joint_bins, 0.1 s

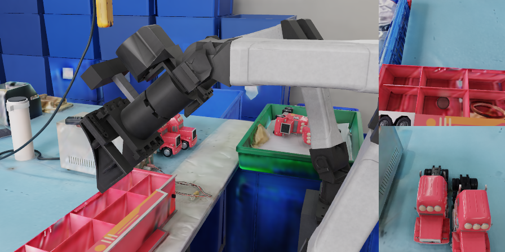R joints -29 110 94 -33 -23 -23, 450 -426 147, 72 5 -69, 5 -100 -2, 73. L joints 0 71 71 -41 -1 -1, 337 234 226, 75 1 -66, 2 -100 0, 74. Camera 20 752 507, 33 -89 -31, -94 -35 0

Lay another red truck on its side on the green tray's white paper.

128 138 144 123 128 128 254 128 128 128 128 128 128 255
